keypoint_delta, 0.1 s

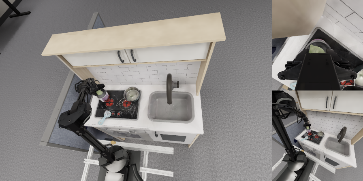R -389 662 397, -12 97 22, 88 0 47, 35. Camera 746, -21 85 48, 97 24 0

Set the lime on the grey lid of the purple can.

R500507501507501499495502493
